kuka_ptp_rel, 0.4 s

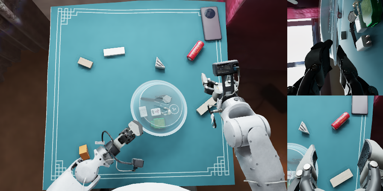R joints -99 -60 84 -126 -66 14 47, 426 -238 212, 80 13 -58, 15 -99 -2, 75. L joints 100 -62 -48 -86 173 30 5, 256 26 91, 64 -76 -13, -9 10 -99, 6. Camera 237 11 992, 15 -1 -99, -2 -100 0

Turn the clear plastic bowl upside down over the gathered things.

R: GRIP(75.8)
L: PTP_REL {A1 -2.76, A2 1.12, A3 4.47, A4 1.79, A5 -1.28, A6 0.04, A7 -3.73}
L: GRIP(0.0)
